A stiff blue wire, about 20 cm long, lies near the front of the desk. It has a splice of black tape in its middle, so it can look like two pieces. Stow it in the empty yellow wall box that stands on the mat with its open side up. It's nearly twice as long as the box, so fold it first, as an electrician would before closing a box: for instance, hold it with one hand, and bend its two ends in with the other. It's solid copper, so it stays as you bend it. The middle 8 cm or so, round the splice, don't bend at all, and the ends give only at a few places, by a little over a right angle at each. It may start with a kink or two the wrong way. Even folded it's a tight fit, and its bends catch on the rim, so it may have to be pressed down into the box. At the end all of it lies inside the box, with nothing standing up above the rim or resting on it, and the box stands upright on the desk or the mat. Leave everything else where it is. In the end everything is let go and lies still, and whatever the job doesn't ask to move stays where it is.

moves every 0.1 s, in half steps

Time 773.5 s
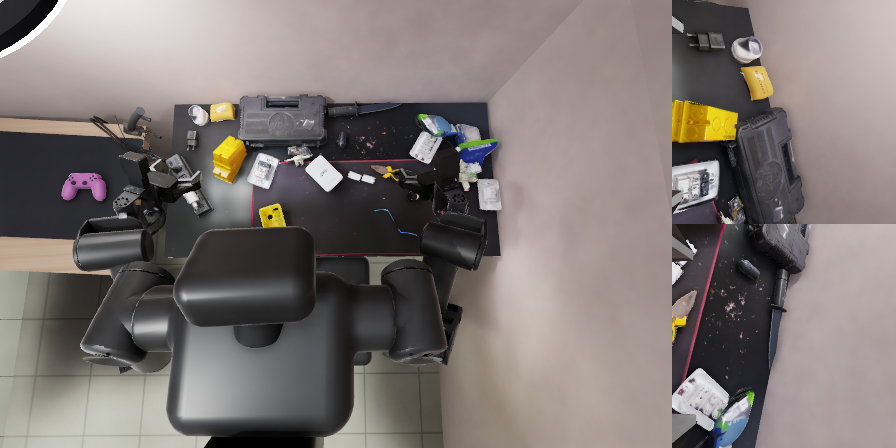C582 R557690319480558579596498527107e553682204 L393690319522557579596502471107e388680200

R499506492485496505493
R500514485471490508493
R500514485470486507488
R498524481469486505491
R493538475469484503487
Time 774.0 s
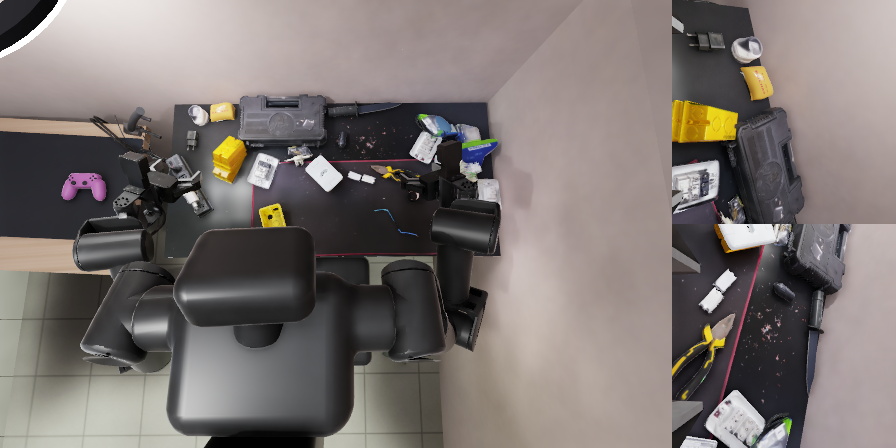C582 R556696314468575559593511535093e567678212 L393690319522557579596502471107e388680200

R493548468470482500491
R491558460470482496486
R493562455472482491490
R495548463479488492494
R497546462482490488491
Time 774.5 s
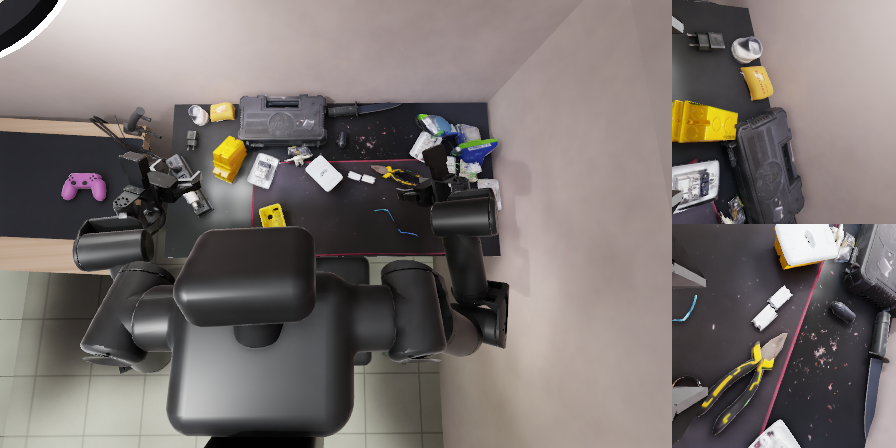C582 R554708305466587536588515545077e579670213 L393690319522557579596502471107e388680200

R499552452478488485492
R498550455479490487494e539460500
R503548453482492484492
R513546451482492479493
R505544452482492484495
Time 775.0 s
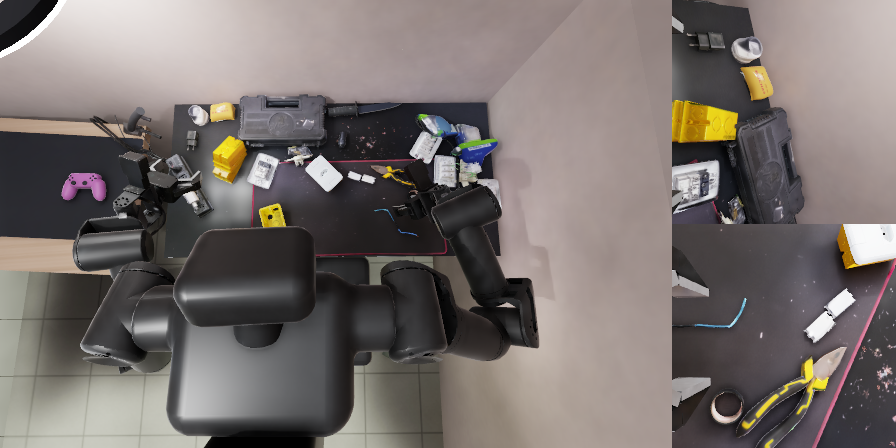C582 R554721293476595519585511551065e588660214 L393690319522557579596502471107e388680200

R512542453483494481493
R511542449484494479494
R513536455486494482500
R508520474492496491500
R506516480492498491494e512484517
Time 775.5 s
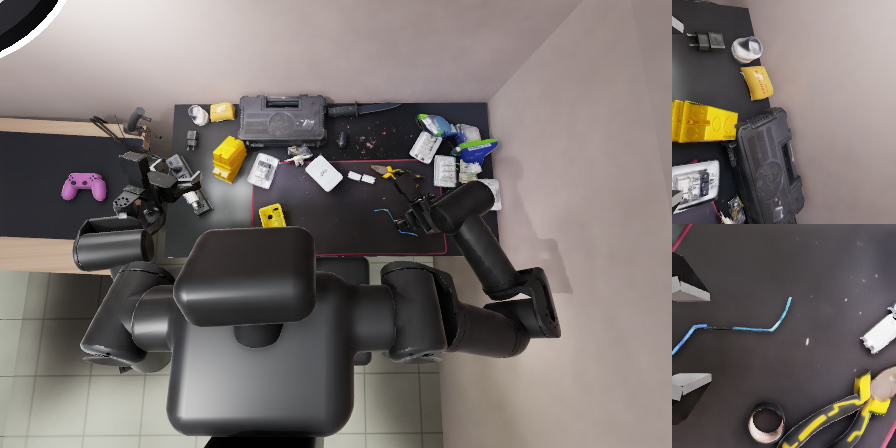C582 R556729283489599507584505554058e593654218 L393690319522557579596502471107e388680200

R506516478492498491494e513482520
R509516481493498490500
R505514482494498492500
R504510485496498495500
R506508489498500495500
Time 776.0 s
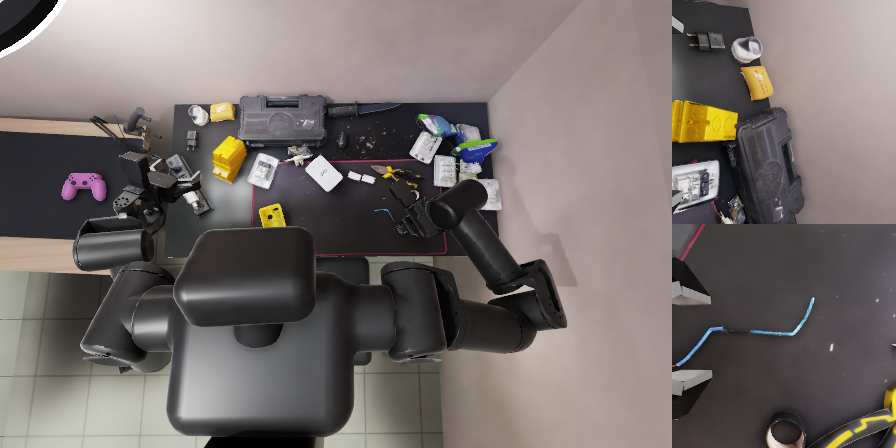C582 R557732279496600503584502555054e595652221 L393690319522557579596502471107e388680200

R504508489498500495500
R501508488497500497500e511482515
R503506492497500497500e514476518
R509506492496498495500
R502504495
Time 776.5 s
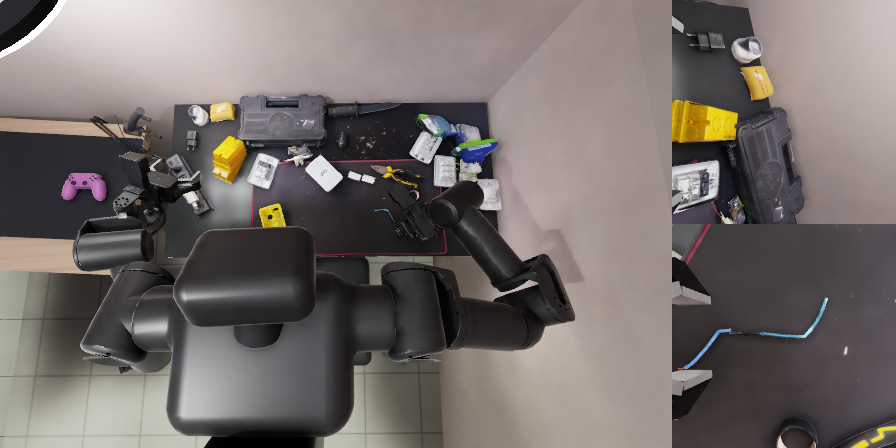C582 R558734276499600500584501555054e596649223 L393690319522557579596502471107e388680200

hold
Re507486510
Re508486509
R504500500
hold
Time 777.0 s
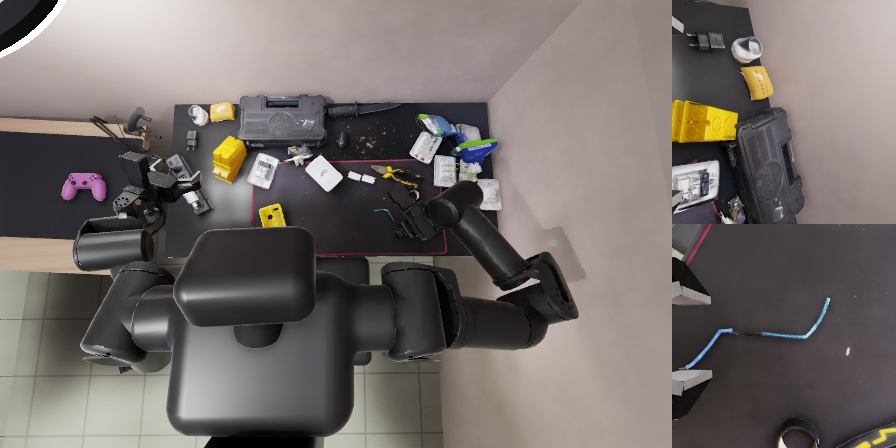C582 R558734276499600500583501555054e597649225 L393690319522557579596502471107e388680200

hold
hold
R489508514500502500483
R479518527500502500483
R472526532500502500476
R478530529502502499484e490516537
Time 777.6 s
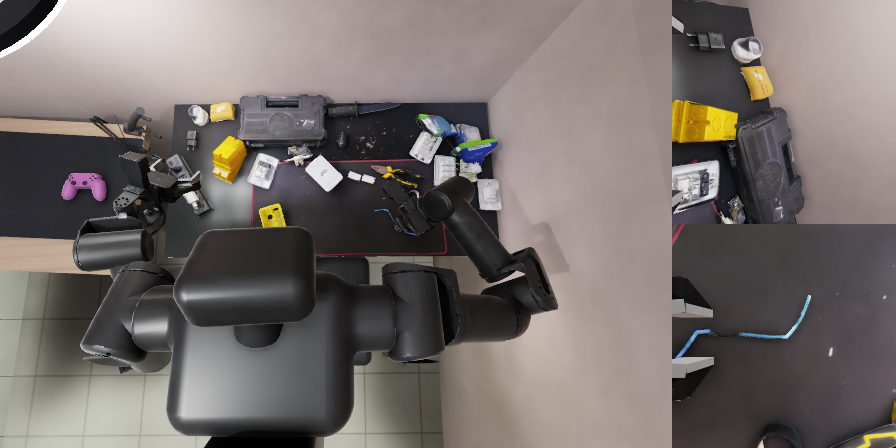C582 R554738281500600500584500554030e593655228 L393690319522557579596502471107e388680200

R483538521501502502490e501496532
R496544511
R497534503
R495524498 Le488492497
R500512500500500500476e508486514 Le488492497
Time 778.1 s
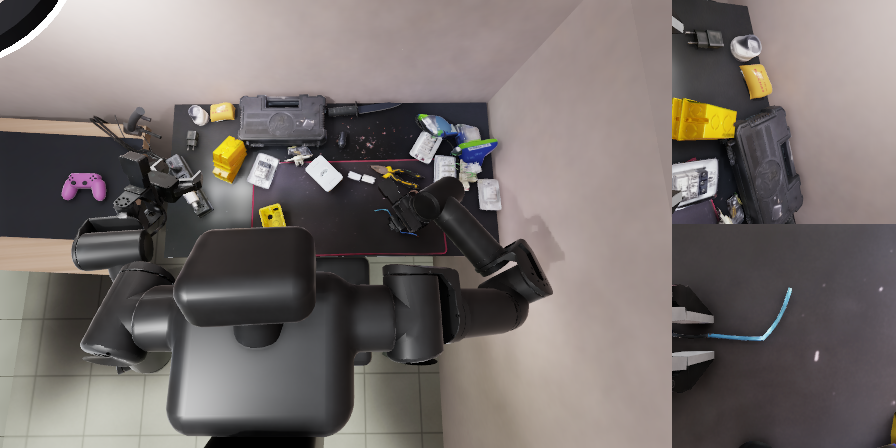C582 R553746283499600500584500553018e593656232 L394690319523557579596502471107e387680200

R499504498500500500476e510484513 L496502500
R503502497499500498487
R500502496
R500502496
R500502496
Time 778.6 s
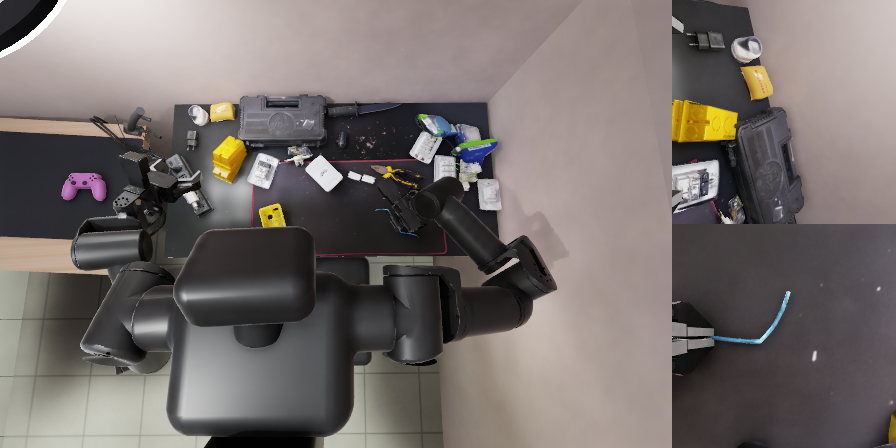C582 R553746283500600500585500553003e594654234 L393690319523557579596502471107e387679199

R501476497 L530506493504512494487
R501448497 L561510489510524487487
R503456507 L546516486504518489490
R485458511499504512498e521458517 L540518487503516492484
R471452508494506520498e523448523 L550512489507520490487
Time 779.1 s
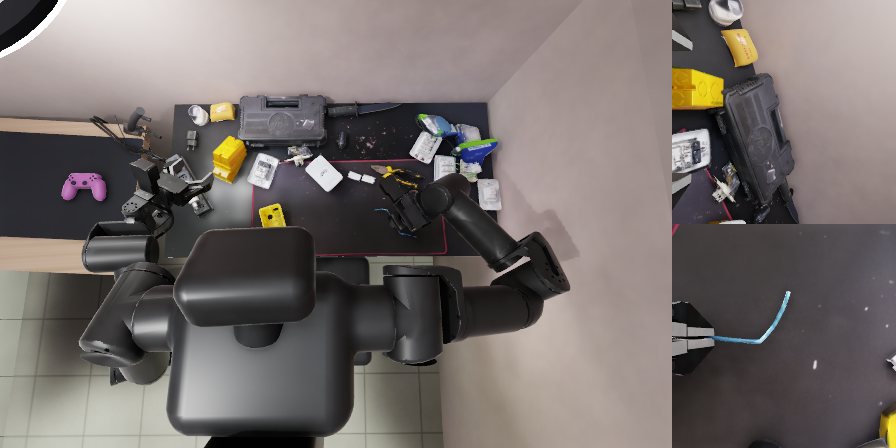C582 R550737282494600497586507551003e596649235 L405692318539549578590498456087e387677194

R480450520496506517498 L548516485504518489490
R486472513499504512498 L527510492502510495500
R486478513500504509498 L522508495500508496486e486490493
R483478512498504510498e507480512 L524506494502510495486e486490493
R484478514500504509498e508476514 L521508493503510497491
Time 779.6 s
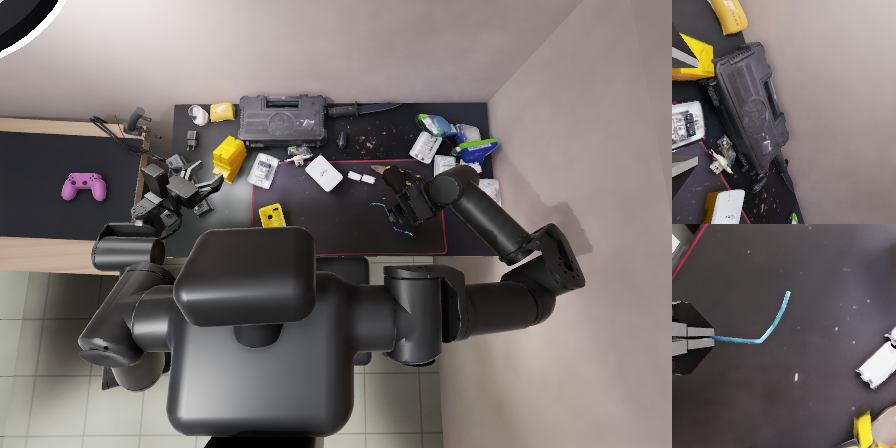C582 R545729284482598494586519547003e599643238 L412693316550545574584495447069e386674191

R490482511499502507498 L519508494503508497500
R488486507499502507498 L518506496501506497500
R490488507 L514504496501506497500
R490488507500502504498 L512502497
R491488508500502504498e504484509 L510504498501504497500
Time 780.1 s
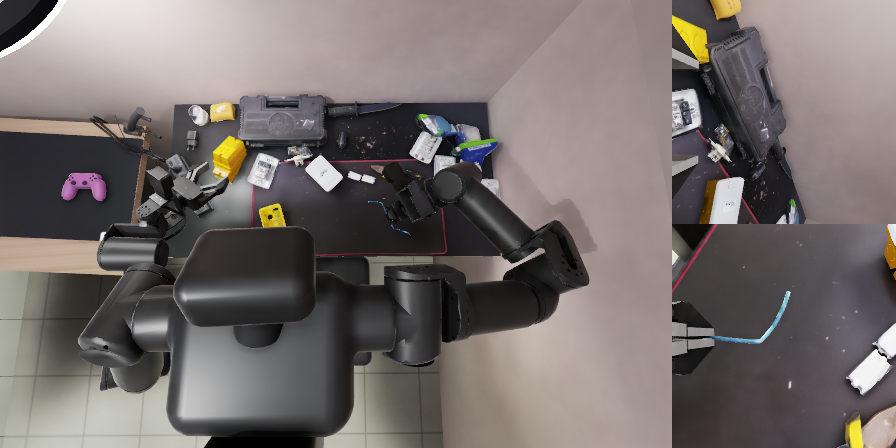C582 R542727285477597492586524545003e599641239 L416694315554542573582494442068e386674191

R492488508500502504498e506482508 L512504497
R494488507500502504498 L512504497501504497500
R493492505 L508502499
R498496505 L504502498
R500498504
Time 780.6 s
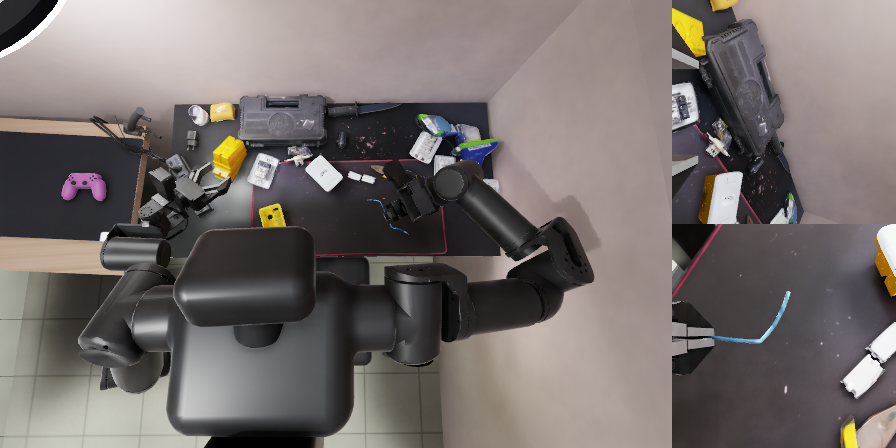C582 R541725286475596492586526544003e599639240 L417695315556541572580493441068e386674191

R500498504
R500498504
R500498504
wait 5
R475482507497504512498 L526504495504512494488
R449466514493508523498 L552510490507522490488
R455470517494506520498 L544516492505518491492
R455472517494506520498 L546512491507518490486
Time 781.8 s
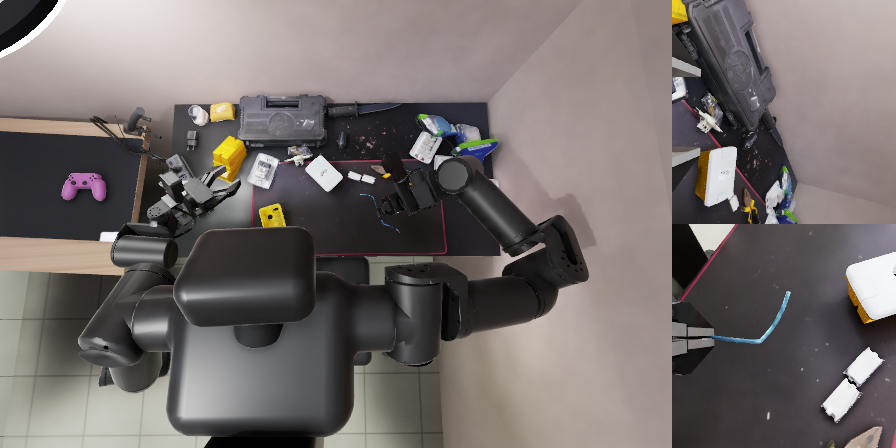C582 R533719288461592489583540539003e598641242 L426696313568534565571492430055e386675192

R444466518492510526498 L554514489508522488487
R454472516492508521498 L546512491505518491491
R453474518492508521498e495504518 L545512493507518490486
R442472517492508526498e493506518 L555512491508524488487
R454478514494506520498 L545514493505518491492
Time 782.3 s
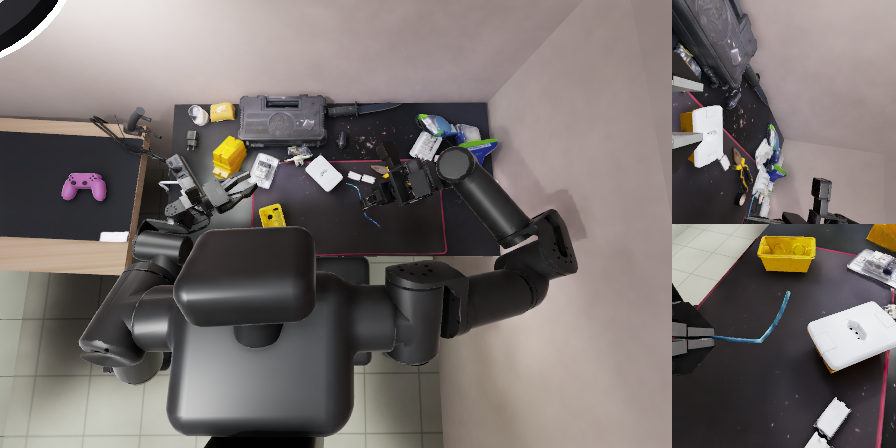C582 R519712293442580487575559529003e596644246 L440699310582523553556491418033e386677196

R451478513492508521498 L545510493507518490486
R442474517490510526498 L555512491508522488487
R451480513492506521498 L546512495507518490492
R450482515492508521498 L548510494507518490487
R438476518492510526498 L555512491509522490489
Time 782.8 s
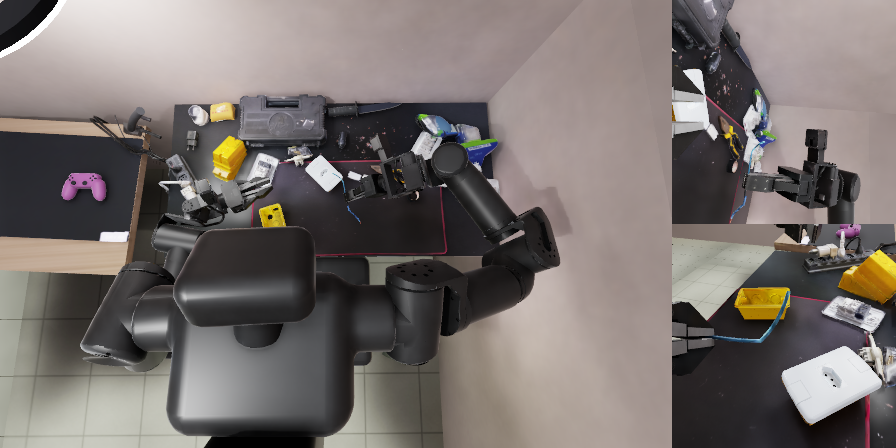C582 R506705298425565487563575519003e592650249 L452701307592512538539493408013e389681203

R448482512492506521498 L548510494507518490493
R448486512492506521498 L548510494507518490491
R444484516491508524498 L550510494508520488492
R448486512492508521498 L546510495506518489500
R471496504494504511498 L526504500504510494500
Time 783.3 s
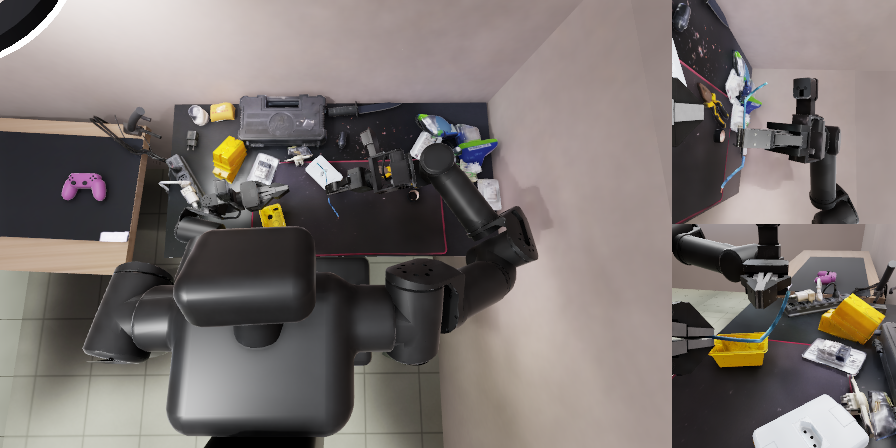C582 R493701302414550489549587511003e587657251 L464704304598502522522496403000e393685211

R477498501495502509498 L522502499503508497500
R474496505494502511498 L523504499503508497500e498504525
R472494506494504511498 L523504499504508494500e496504526
R477496503497504508498 L517504499503508497500
R483498501497502508498 L513504501501506497500
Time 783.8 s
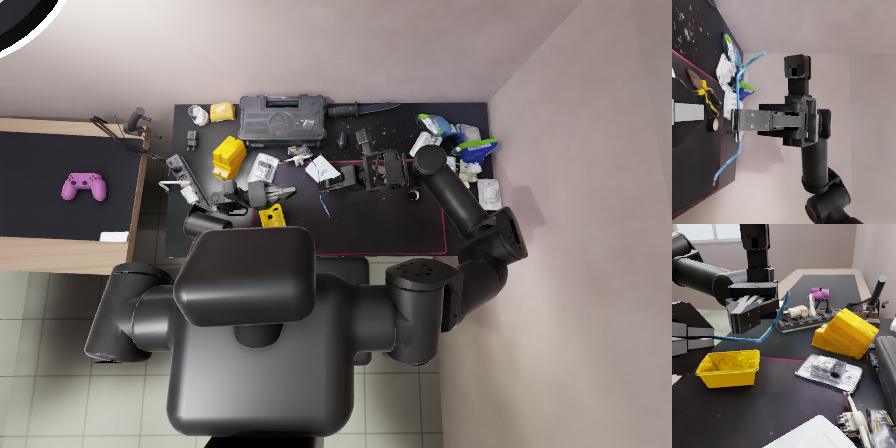C582 R487699303410542490542591506003e584660252 L469704303599498515515498401000e394687216

R487500499496500506498 L512502501501504497500
R489500500497500503498 L512502501501504497500
R487498499498500505498 L511500500
R487498499 L510500502501502497500
R487500501497502503498 L511502500503504497500e495500518
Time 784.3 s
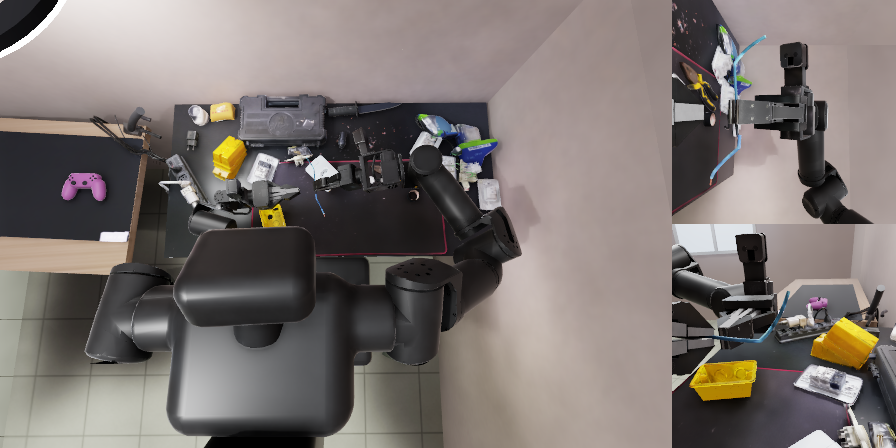C582 R484699304408538490538592505003e583662253 L472705303599496511511499401000e395687218

R494502501 L507502501e489498516
R497502497 L502502504
R498504496 L500500504
R498502495 L497500503
R498502495 L497500503
R500502496 L497500503
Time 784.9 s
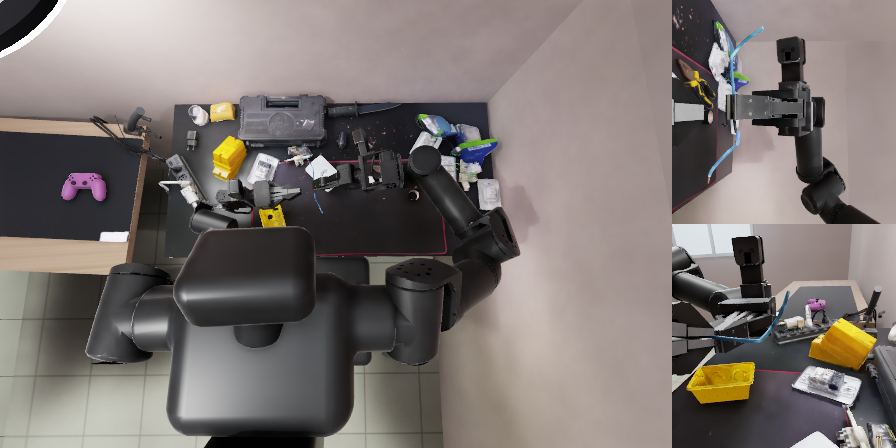C582 R484699305408537490537593504003e582662253 L472705303599495510510500401000e394687219

R498502496
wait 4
L527506492
L556512482
L569512474
L569512474
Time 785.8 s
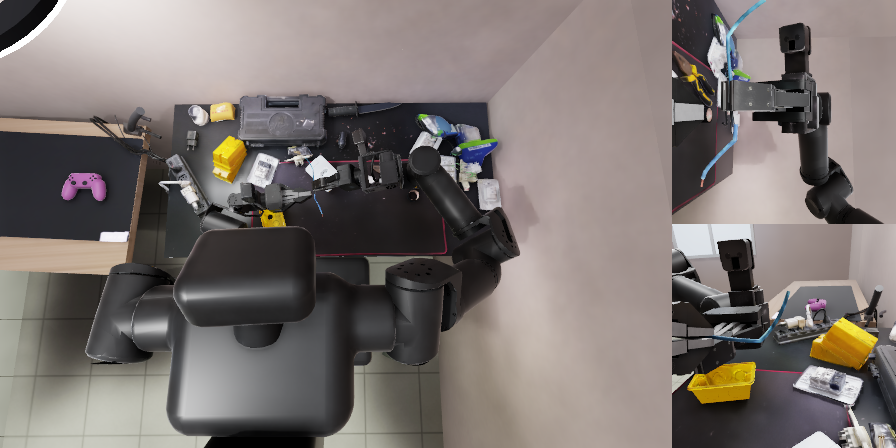C582 R484699304408537490537593503003e582662253 L482707300599496511511500401000e398688218

L569512474e514504503
L568510475e509502505
L535496461
L506476449
L491466445
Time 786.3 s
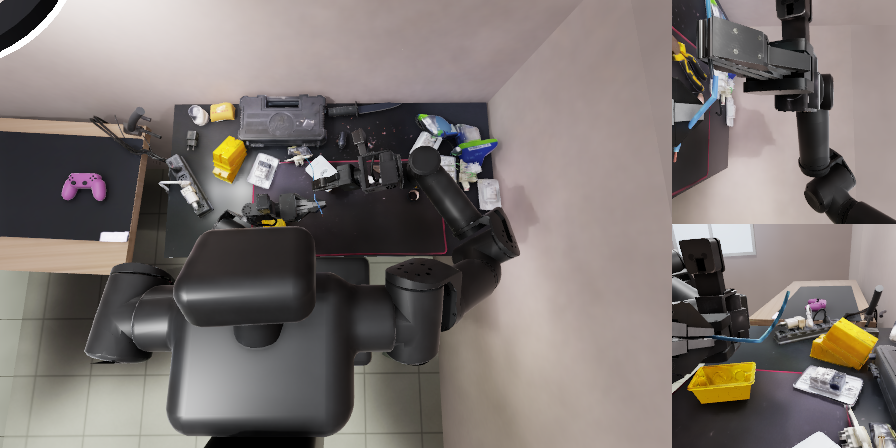C582 R484699304408537490537593503003e582662253 L491706292599495511511500401000e397688215

L489460450
L483452466e460480467
L480446480e460480478
L479448507
L479452527
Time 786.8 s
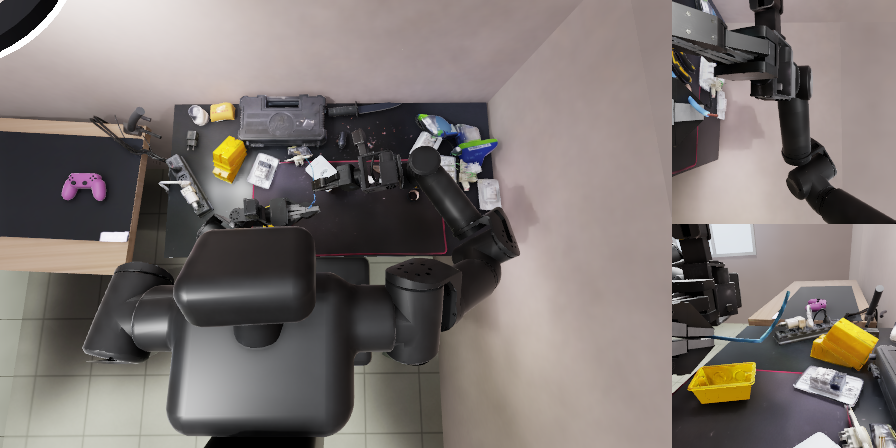C582 R484699304408537490537593503003e582662253 L487694288599495511511499401000e390684210

L479458542
L481460546
L488480551
L494498557
L501508543
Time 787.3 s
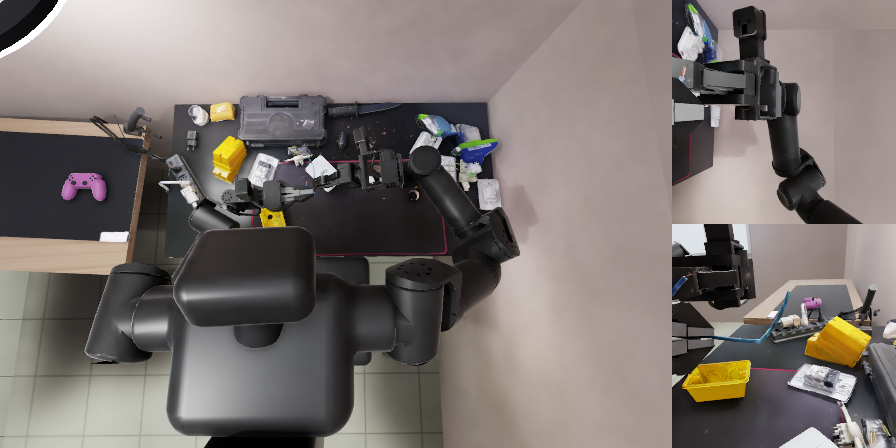C582 R484699307408538493538592503003e582662253 L484689298599494508508500400000e389685218

R500498489 L500512530
R496496480498494501498 L498510520
R493494479498494501498 L497508519499494503500
R490492478499494503498 L476504541499494503500
R490492478498492505498 L458502564
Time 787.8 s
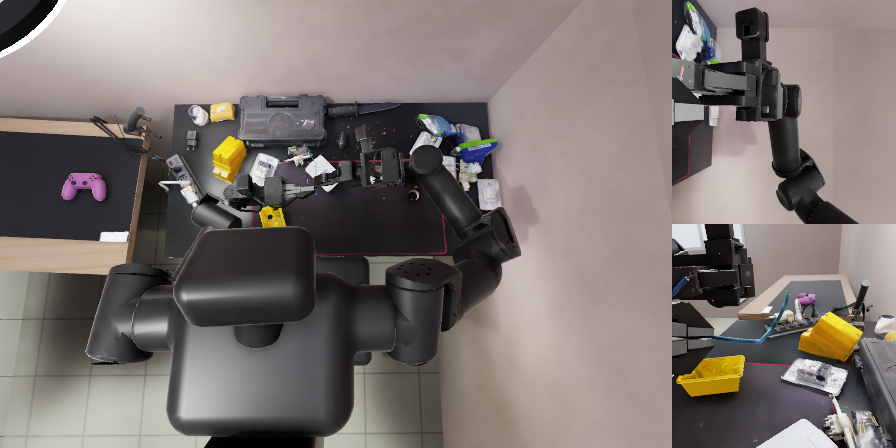C582 R485700306408539493539592504003e582662253 L482690303599494509509499400000e391686221

R491494474498492505498 L459502562502494504500
R496498495 L496502550
L524506555
R503500503 L533504560
L523504547
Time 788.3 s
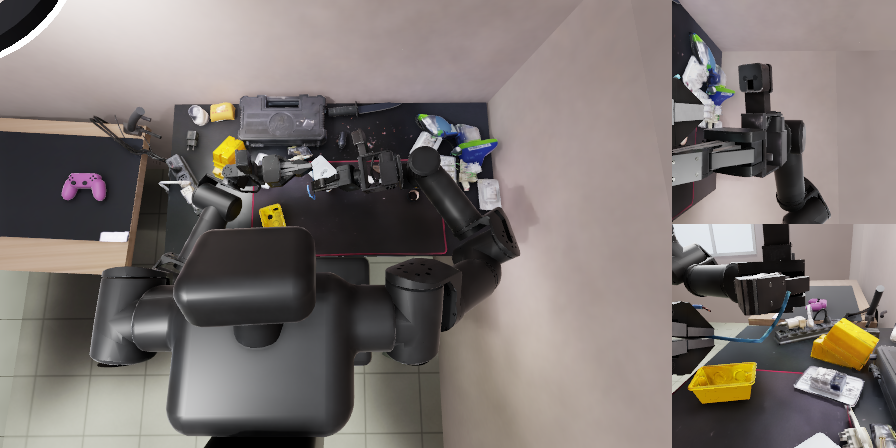C582 R484699304408537490537593504003e582662253 L482691318599495511511500401000e394687233

L512506536
R500502500500500496498 L508512527500500504500
R500502500500500489498 L510518524500500509500
R499500498503500477498 L513514514497500519500
R500500500504498463498 L513508505496500526500
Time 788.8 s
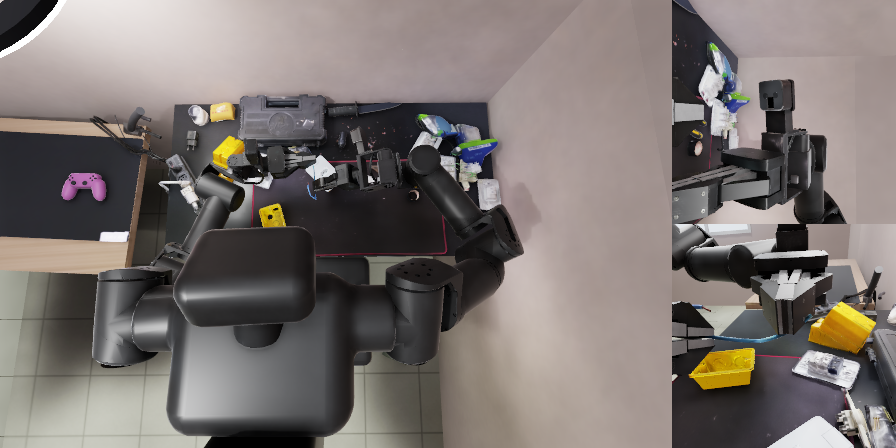C582 R484700304414550491549587504003e583660254 L485695324599506511511499401000e396687240

R499496498505498461498 L513504494499502529500
R499498498507498462498 L513510490500502530500e470486517
R498498496505498463498 L507516490498502529500e472486521
R498496496505498461498 L502520495498502529500
R497496499505498461498 L502522499498502531500
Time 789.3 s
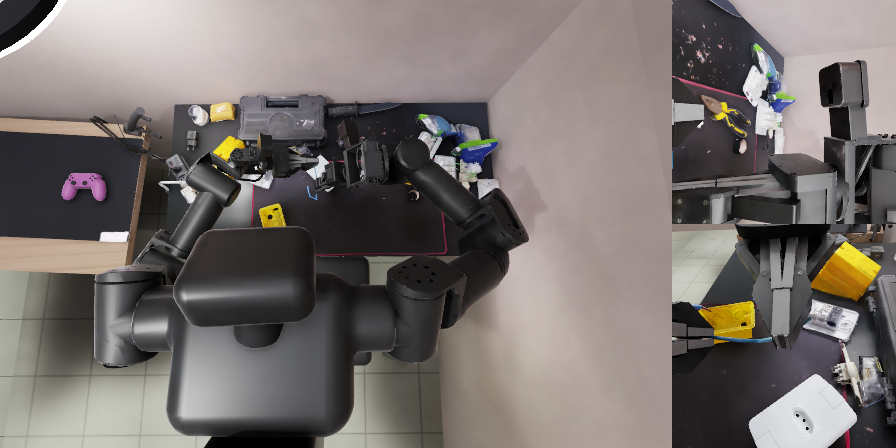C582 R485701305438578494578562507003e583656259 L486700323594533510511499401000e389684244

R497496497505498463498 L504520500498502531500
R495494498502498480498 L493528494499502518500
R494494496 L481538486
L477546468
L480538454
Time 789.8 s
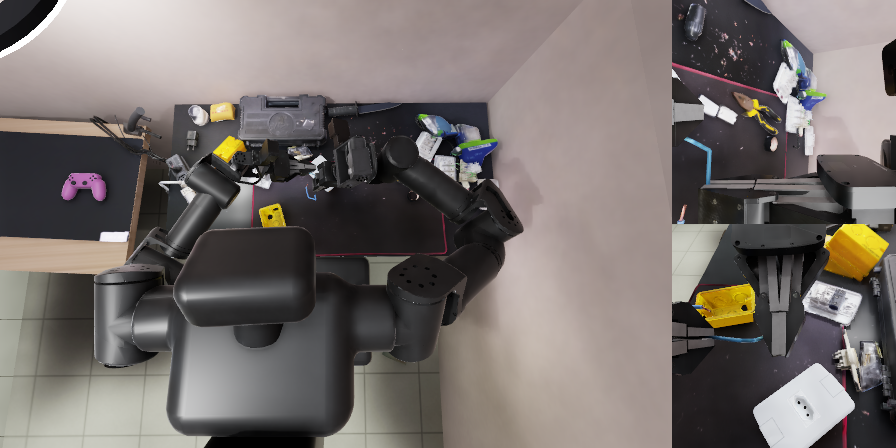C582 R484700304448585494585552509003e581656263 L483708320590543510511500401000e386682243

L477528453
L470526456
L484510453
L500494445
L510486458
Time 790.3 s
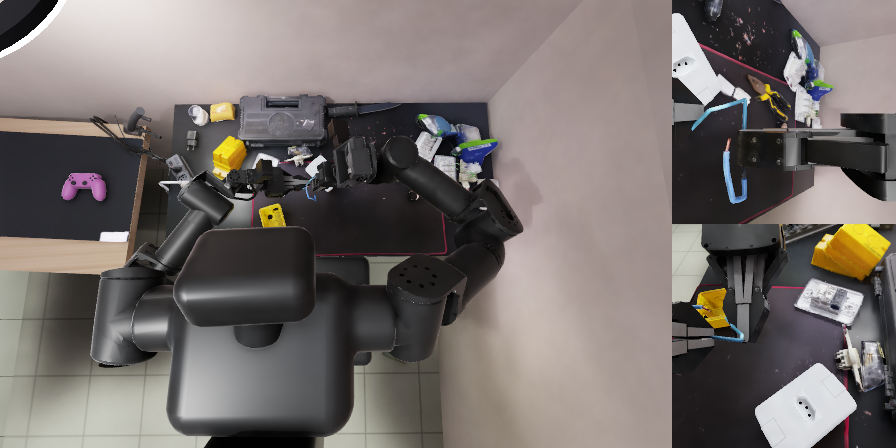C582 R484700304448585494585552509003e581656263 L478711309589544510511500401000e380681234

L511488471
L510490487
L508494492
L482490495
L464486492
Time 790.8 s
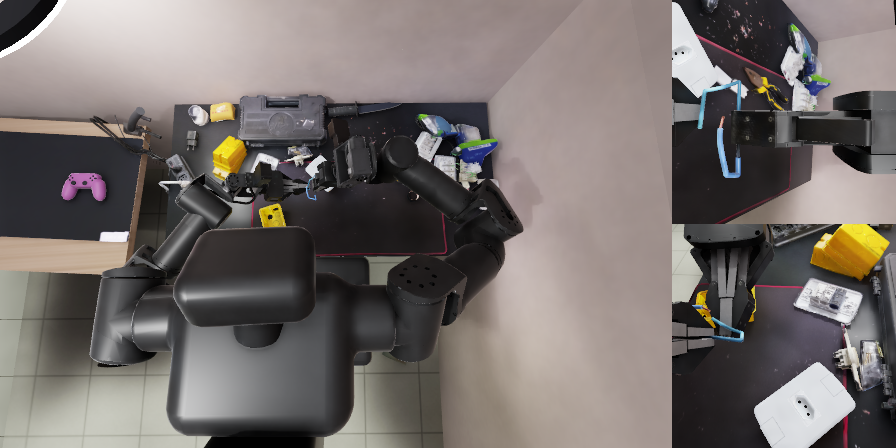C582 R484700304448585494585552509003e581656263 L477708307590543510511499401000e378680232

L458488494
L475494493
L481494495
L480492494
L478494494e494496485
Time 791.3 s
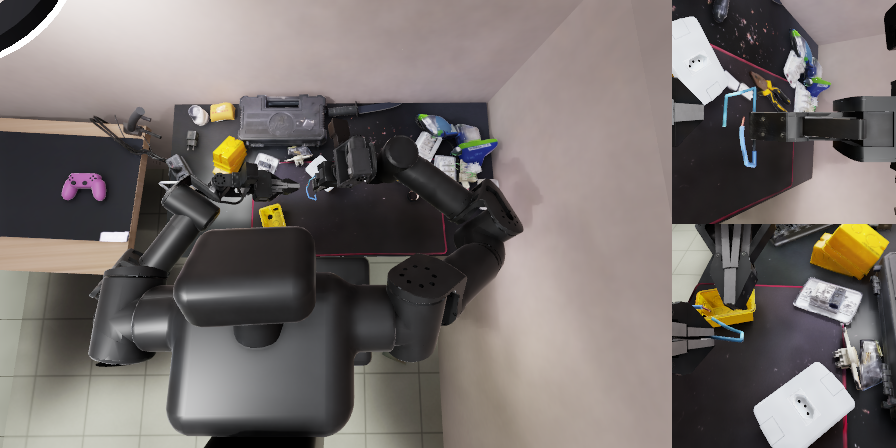C582 R484700304448585494585552509003e581656263 L470707306590543510511500401000e374677229

L484496494e496498486
L488496497
L489494496
L489496496
L491496495
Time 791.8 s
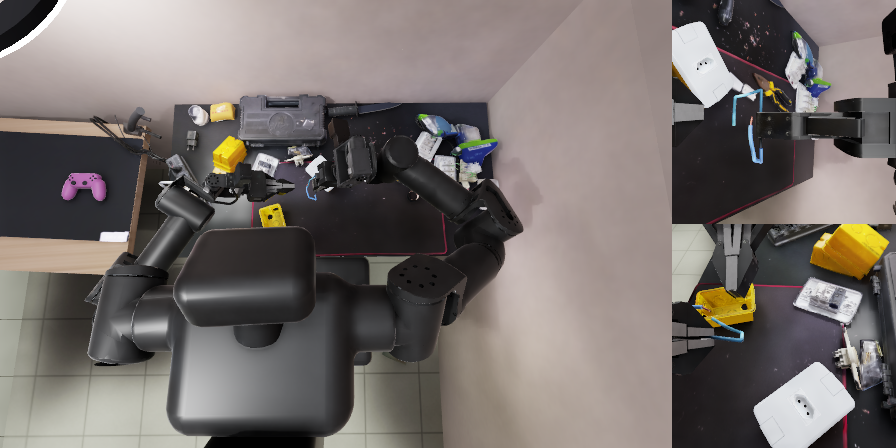C582 R484700304448585494585552509003e581656263 L467706306590543510511500401000e372676228

L491496495
L494496496
L498498496
L500500496
L500500496
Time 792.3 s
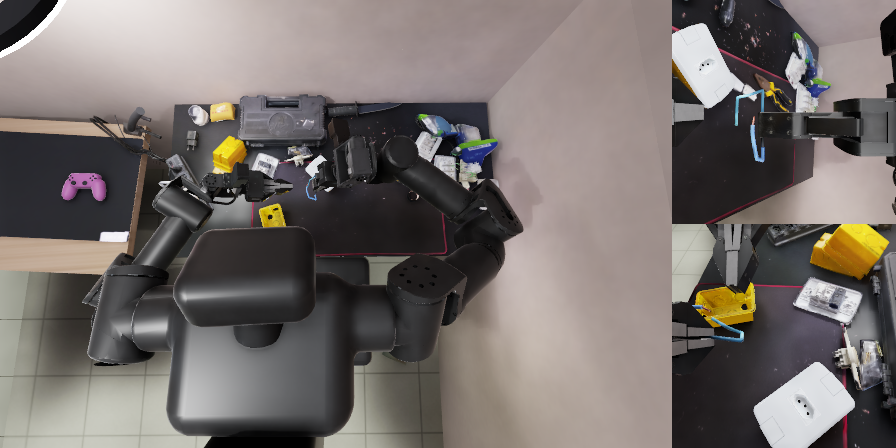C582 R484700304448585494585552509003e581656264 L465705306590543510511500401000e371676227

L500500496
hold
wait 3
R475510489502500490498 L473490499500496500500
R450522476503500481498 L446482497500494500500
R431522462502498480498 L432480499501492502500
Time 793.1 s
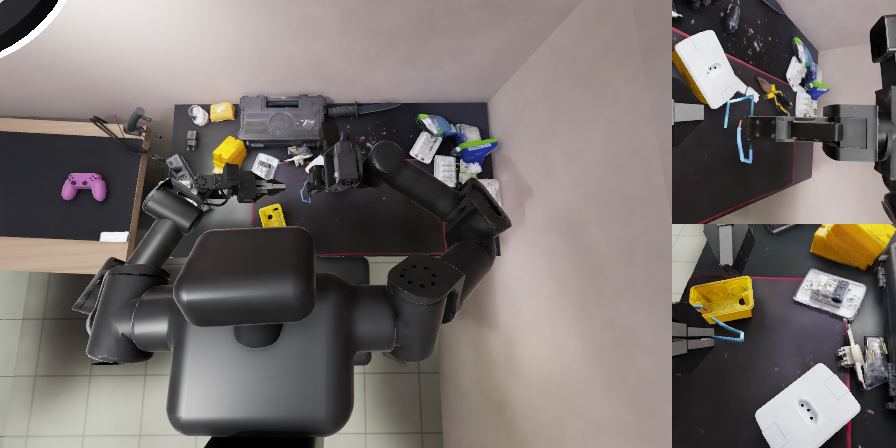C582 R479703302457590496590543508003e576659266 L459703305590543512513500401000e368673224

R456514475501498487498 L456488500
R456514475501498488498e468502532 L454494500499490503500
R450524476502502480498e452502541 L441492500498484501500
R436526465503496477498 L429492503499480503500
R457516477503496486498 L452496501499486503500
